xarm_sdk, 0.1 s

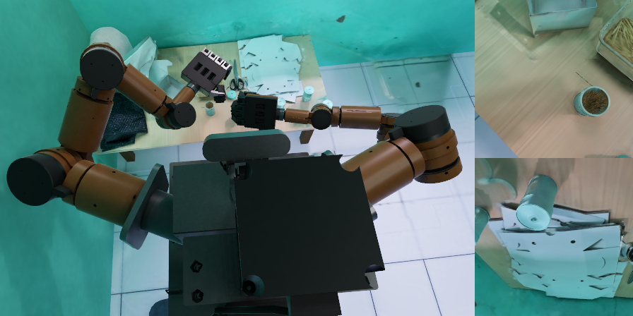R 399 -62 97, 64 -13 -76, -58 -72 -37, 65, tips -94 -70 152, -114 -138 155, -89 -156 152, -37 -90 42, -19 -109 34. L 486 61 170, 9 0 -100, 100 -2 9, 71, tips -96 68 154, -117 142 154, -94 163 152, -37 91 42, -19 109 34. Camera -281 27 1224, 39 -2 -92, -8 -100 -2
right.set_servo_cartesian([399.1, -62.0, 97.3, -153.9, -32.3, -53.7])
right.set_gripper_position(367)
right.move_thumb(-93.8, -70.4, 151.8)
right.move_index(-114.0, -138.1, 154.8)
right.move_middle(-88.9, -155.7, 152.0)
right.move_ring(-37.2, -90.2, 42.2)
right.move_little(-19.1, -109.0, 34.5)
left.set_servo_cartesian([486.4, 60.6, 169.7, 175.1, 0.0, 88.6])
left.set_gripper_position(402)
left.move_thumb(-96.5, 68.4, 153.8)
left.move_index(-116.9, 142.4, 153.8)
left.move_middle(-93.6, 162.7, 152.1)
left.move_ring(-37.2, 90.9, 42.1)
left.move_little(-19.0, 109.4, 34.0)

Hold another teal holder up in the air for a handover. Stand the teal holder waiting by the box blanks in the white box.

right.set_servo_cartesian([386.2, -89.5, 91.9, -147.5, -48.8, -48.0])
right.set_gripper_position(364)
right.move_thumb(-93.1, -70.5, 151.6)
right.move_index(-114.1, -138.3, 154.8)
right.move_middle(-89.0, -155.8, 152.0)
right.move_ring(-37.2, -90.2, 42.4)
right.move_little(-19.4, -109.2, 34.1)
left.set_servo_cartesian([460.0, 9.7, 160.7, 175.1, 0.0, 77.7])
left.set_gripper_position(396)
left.move_thumb(-96.6, 68.1, 154.1)
left.move_index(-116.7, 142.2, 153.8)
left.move_middle(-93.3, 162.3, 152.1)
left.move_ring(-37.5, 91.0, 41.8)
left.move_little(-19.0, 109.5, 34.0)
